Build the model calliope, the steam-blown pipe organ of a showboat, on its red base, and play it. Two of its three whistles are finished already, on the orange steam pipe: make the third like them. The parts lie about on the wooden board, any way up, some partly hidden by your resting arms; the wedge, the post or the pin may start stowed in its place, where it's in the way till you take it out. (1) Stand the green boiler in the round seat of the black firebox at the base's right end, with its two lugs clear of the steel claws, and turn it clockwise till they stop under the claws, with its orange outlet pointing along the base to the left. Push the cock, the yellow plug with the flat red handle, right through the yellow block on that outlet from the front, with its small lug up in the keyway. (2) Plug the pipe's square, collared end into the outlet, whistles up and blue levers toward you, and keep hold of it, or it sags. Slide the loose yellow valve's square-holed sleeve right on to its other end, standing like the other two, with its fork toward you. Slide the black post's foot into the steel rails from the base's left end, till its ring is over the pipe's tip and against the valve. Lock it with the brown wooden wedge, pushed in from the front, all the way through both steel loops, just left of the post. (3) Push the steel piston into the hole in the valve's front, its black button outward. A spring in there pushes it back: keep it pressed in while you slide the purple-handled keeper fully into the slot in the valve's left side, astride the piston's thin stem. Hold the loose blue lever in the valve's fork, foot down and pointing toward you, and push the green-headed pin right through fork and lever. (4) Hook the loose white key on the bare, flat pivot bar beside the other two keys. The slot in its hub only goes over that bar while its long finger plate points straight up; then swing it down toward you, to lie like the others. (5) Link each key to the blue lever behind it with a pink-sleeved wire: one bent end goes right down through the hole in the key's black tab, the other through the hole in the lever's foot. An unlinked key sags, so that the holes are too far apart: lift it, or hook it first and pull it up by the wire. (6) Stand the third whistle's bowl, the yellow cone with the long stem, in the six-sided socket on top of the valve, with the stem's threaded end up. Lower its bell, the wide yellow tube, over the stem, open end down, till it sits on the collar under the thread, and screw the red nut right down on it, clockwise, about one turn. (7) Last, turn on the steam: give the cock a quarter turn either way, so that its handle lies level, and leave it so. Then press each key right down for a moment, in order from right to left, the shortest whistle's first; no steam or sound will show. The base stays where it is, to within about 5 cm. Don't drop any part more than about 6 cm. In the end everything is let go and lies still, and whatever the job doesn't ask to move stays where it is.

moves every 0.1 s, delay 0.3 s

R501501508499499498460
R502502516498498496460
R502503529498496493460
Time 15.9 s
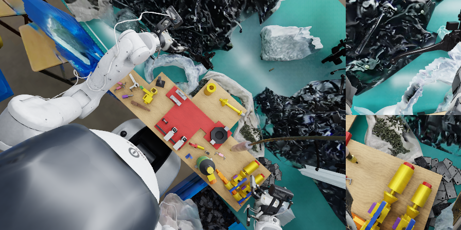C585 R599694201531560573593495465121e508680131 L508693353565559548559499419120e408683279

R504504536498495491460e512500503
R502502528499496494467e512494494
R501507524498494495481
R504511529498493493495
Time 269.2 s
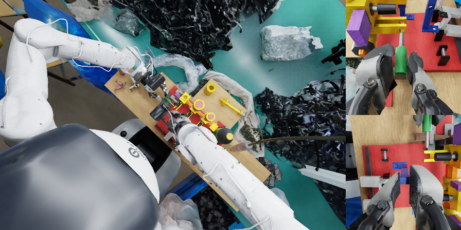C585 R500694267471586542570489571010e559590192 L495709284570527434431502428013e392640319

R499503505501499498491e501505505
R499503506502500498491e501506505
R499503506502500498491
R499503506
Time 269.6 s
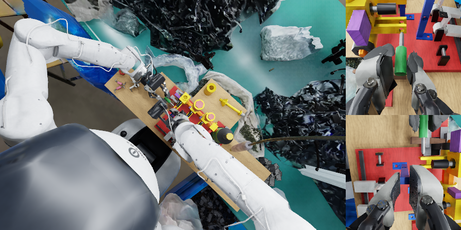C585 R500695269474586543569485571010e558591196 L495709284570527434431502428013e392640319

R499503506502500498491
R499501505
R498500502
hold
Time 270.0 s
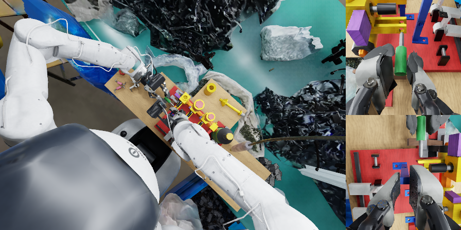C585 R500697271476586545568482571010e558593198 L495709284570527434431502428013e392640319

hold
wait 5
R501500502
R502499504500500501491
R502499504500499502491
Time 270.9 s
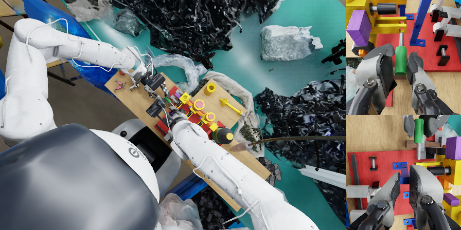C585 R499697272477586546568480571010e558593199 L495709284570527434431502428013e392640319

R503499505
R504500504
R503500502
R502500501
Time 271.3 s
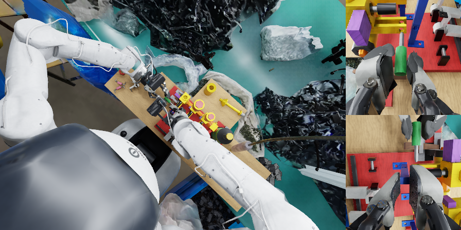C585 R500697273475585546568481571010e558593199 L495709284570527434431502428013e392640319

R503500502
R503500502
R503500502
R504500503
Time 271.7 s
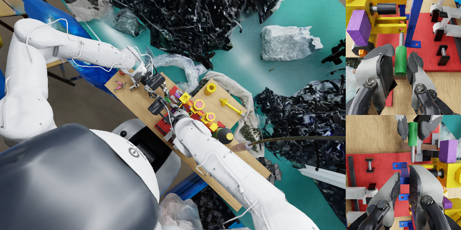C585 R500697274475585546568482571010e558593199 L495709284570527434431502428013e392640319

R505500504
R504500503
R502500502
hold
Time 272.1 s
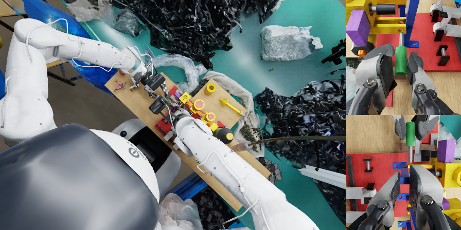C585 R501697275475585546568482571010e558593199 L495709284570527434431502428013e392640319

hold
R501500501
R502500502
R503500503
R503500504
R502500502
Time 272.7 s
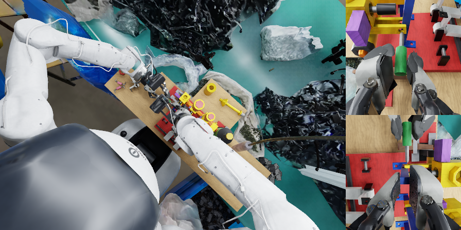C585 R502697275475585546568482571010e558593199 L495709284570527434431502428013e392640319

hold
hold
hold
R500500501
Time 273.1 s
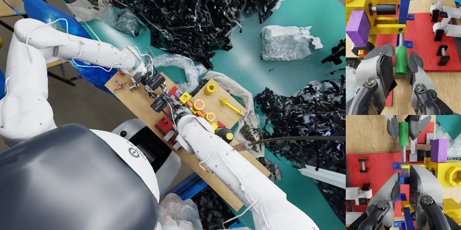C585 R503697276475585546568482571010e558594199 L495709284570527434431502428013e392640319

R501500501
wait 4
L502500501
L503501501500499499490
L503500500
L502500498
L503500498
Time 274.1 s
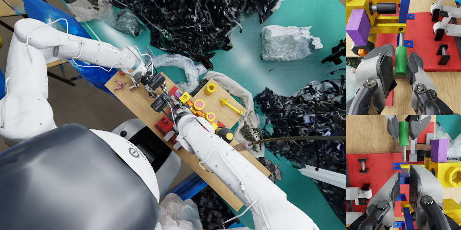C585 R503697276475585546568482571010e558594199 L496709284570527434431503428013e392640319

L503499497
L503499497
L503499497
L504499496
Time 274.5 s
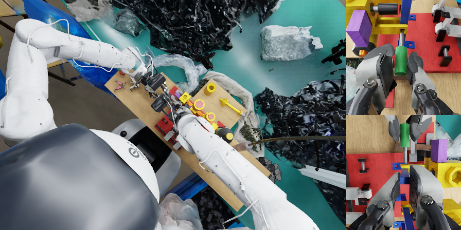C585 R503697276475585546568482571010e558594199 L496709284571526434431503427013e392640319

L504499496
L505499495
L506498494
L505497494
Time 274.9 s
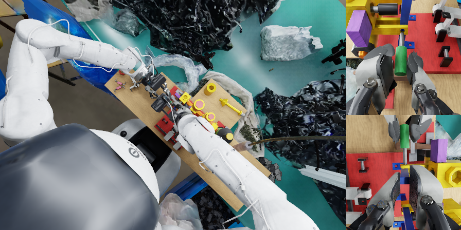C585 R503697276475585546568482571010e558594199 L497709284571527435432503427013e392640319

L502499497
L501499498
L501499498
L501499498
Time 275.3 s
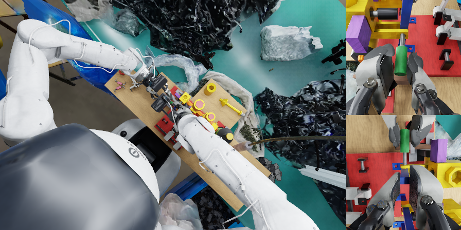C585 R503697276475585546568482571010e558594199 L498709283571526434432503427013e393641319

L501499498
L501499498
hold
hold
L502499498
L502499497500499500490
L503499497500498499490
L503499497
L503499498
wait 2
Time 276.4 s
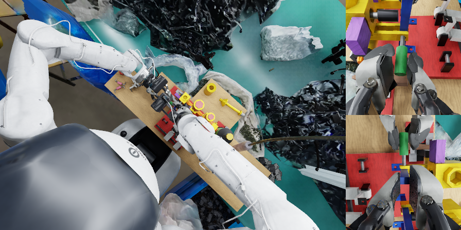C585 R503697276475585546568482571010e558594199 L498709282572526436433503426013e393641319

hold
L501499499
L502499498
L503499497
L504499497
L503499498
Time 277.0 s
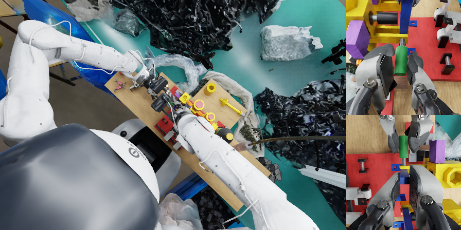C585 R503696277475585546568481571010e558594199 L499709281572526436433503426013e393641319

L502499498
L502499498
L502499498
L502499498
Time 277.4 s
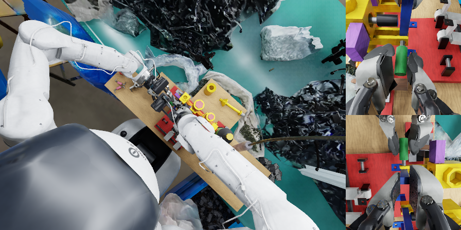C585 R503696277475585546568481571010e558594199 L500709280572526436433503426013e393641319

L502499498
L502499498
L502499498
L502499498
L502499498
L502499498
L502499498
L501499498
L502499498
L503499497
L503499497
L503499497
L503499497
L503499497
L503499497
L503499497
L503499497
L503499497
L503499497
L502499497
L502499497
L503499497
L503499497
L501499499500499499490
L499499501
L497499503501498498490
L496499505
L496499504
L497501504
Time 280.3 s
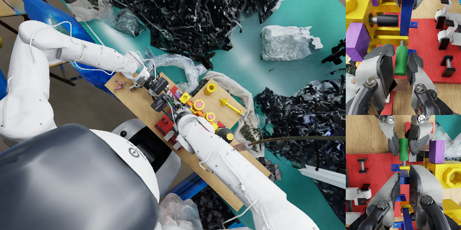C585 R503696277475585546568481571010e558594199 L500709280573525437434504425013e393642319

L497501504
L498501504
L498501504
L498501504
L498502504
L498502504
L498501504
L498501504
L498501504
L498501503
L499501503
hold
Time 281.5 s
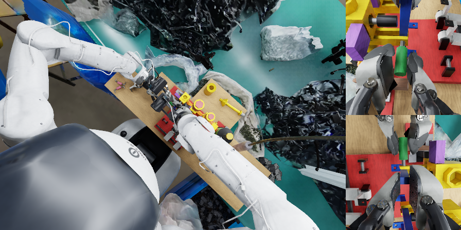C585 R503696277475585546568481571010e558594199 L499709281574525437434505425013e392641319

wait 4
L501501500
L502500499
L503500498
L503500497
L503500498
L502500499
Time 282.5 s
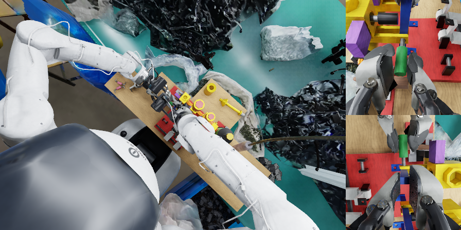C585 R503697277475585546568481571010e558594199 L499709281574525438435505425013e392641318

hold
hold
L502500499
L502500498
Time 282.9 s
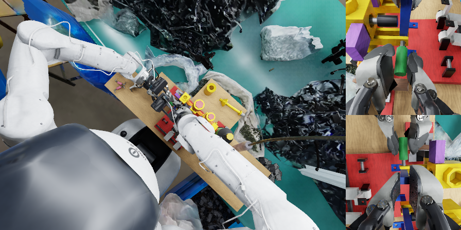C585 R503697277475585546568481571010e558594199 L499709280574525438435505424013e392641319

L503500498
L503500498
L502500499
hold
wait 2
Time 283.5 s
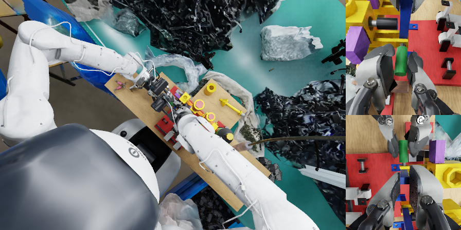C585 R503697277475585546568481571010e558594199 L500709280574525438435505425013e393642319

L502500499
L503500498
L504500497
L504500496
L504500497
L503500498
L502500499
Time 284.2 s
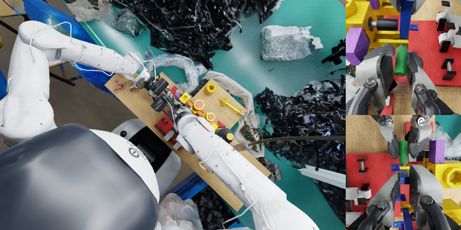C585 R503697277475585546568481571010e558594199 L501709280574525438435505424013e393642319

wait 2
L501500499500500500514
L500500500500500500508
L500500500500500500506
hold
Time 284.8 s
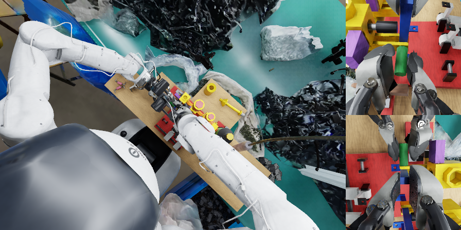C585 R503697277475585546568481571010e558594199 L501709279574525438435505424013e393642319

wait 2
R500500500500500502491
R501500500499500503491
R502501499499500504491
R502501499499501504491
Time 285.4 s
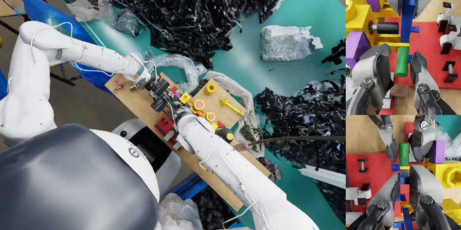C585 R503697276475585546568482571010e558594199 L501709279574525438435505424021e393642319

R502501499
hold
hold
hold
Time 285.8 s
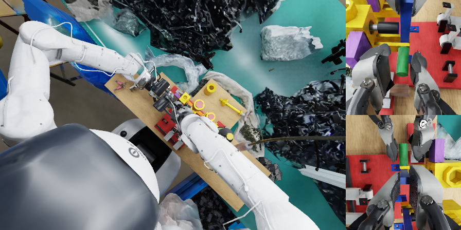C585 R503696276471584545569485571010e559595198 L501709279574525438435505424021e393642319

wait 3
R500501500500500500514
R499500500500500500508
R499499501500500500505
R499498502
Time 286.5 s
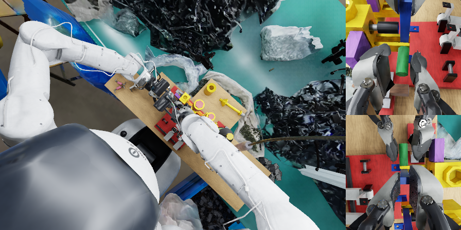C585 R504697276471584545569486571011e559595197 L501709279574525438435505424021e393642319

R499498502
R498498502
R498498502
R499498502
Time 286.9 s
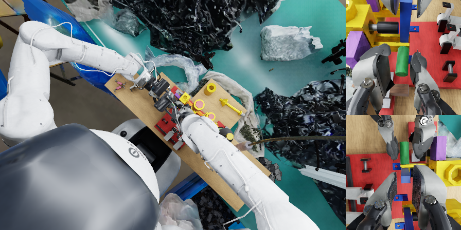C585 R504697276471585545569486571018e559595197 L501709279574525438435505424021e393642319

R499498502
R499498502
R499498502
R499498501
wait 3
R501493497 L495498505500500500506
R503487494 L490496510500500500506
R504483492 L488495513500500500505
R505483491 L488494513
R500485491 L491497510499498501500
R496488491 L495499506498496503500
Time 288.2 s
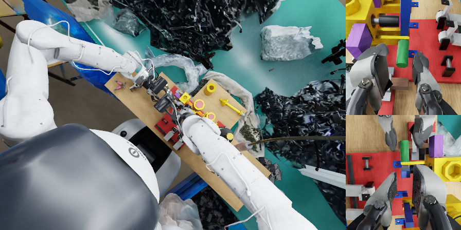C585 R504694275471584545569486571018e559593195 L498708282574525438435505424026e391641319

R502480492500501501500 L495499504495494505500
R510471493 L493499505494492506500
R510477498 L494500503496494504500
R504485501 L493500503494493505500
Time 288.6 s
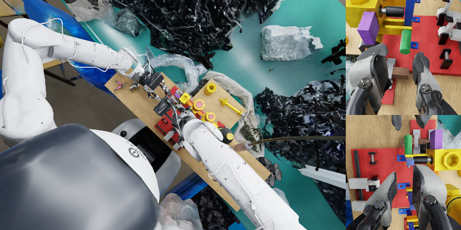C585 R504688271470585545569487571018e560590189 L495707285576526440438501422027e388638318

R501489501500498499500 L491500507491489508500
R500492501 L488501508491487510500
R501497502 L488501507491487510500
L488501507490487509500
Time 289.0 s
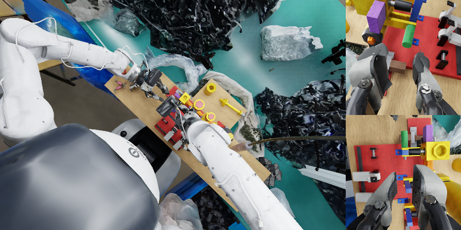C585 R507680270470584545569487571018e560586183 L493707288580527447448489416027e383636317

L488501508490487509500
L487502508490487510500
L488502507490487510500
L488502507490487510500
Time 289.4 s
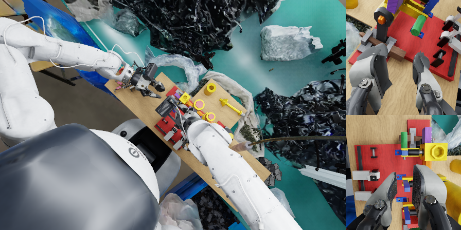C585 R507679270470584545569486572018e559586182 L488707292585532459468470410027e376633315

L488502507490487509500
L488502508490487509500
L487503507490487510500
L488502507491487510500
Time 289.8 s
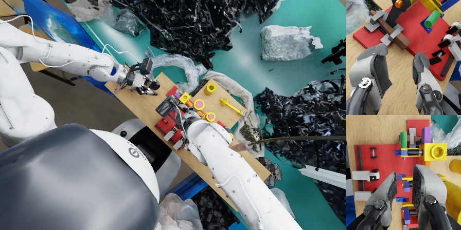C585 R507679270470584545569486571018e559586182 L483708295587539470491454412027e371628313

L488502507490487510500
L488502508490487509500
L489502509491487509500
L489503508491488509500
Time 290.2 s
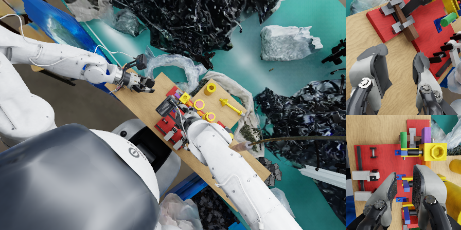C585 R507679270470584545569486571018e559586182 L478710299586548481515442420027e366625311

L490502508490488509500
L490502509490487509500
L490502510491487509500
L490502509491487509500
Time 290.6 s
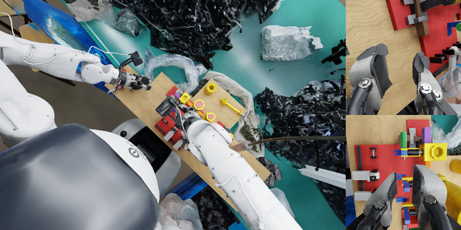C585 R507679270470584545569486571018e559586182 L473712302581558489538435434027e363621309

L490502509491487509500
L490503509491487509500
L490503509491487509500
L490503509491488509500
